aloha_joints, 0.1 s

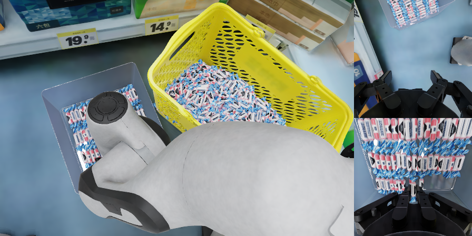R joints 34 10 15 -150 8 150 -23, 238 -2 50, -20 -5 -98, 34 -94 -2, 10. L joints 1 -41 0 -154 1 112 45, 325 317 316, 0 2 -100, -100 0 0, 85. Camera 168 -22 830, 24 -17 -96, -4 -99 16
[0.020, -0.724, -0.008, -2.689, 0.012, 1.961, 0.790, 1.00, 0.594, 0.183, 0.267, -2.612, 0.137, 2.611, -0.393, 0.12]

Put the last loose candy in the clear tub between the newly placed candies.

[0.020, -0.724, -0.008, -2.689, 0.012, 1.961, 0.790, 1.00, 0.599, 0.193, 0.250, -2.623, 0.091, 2.634, -0.389, 0.01]
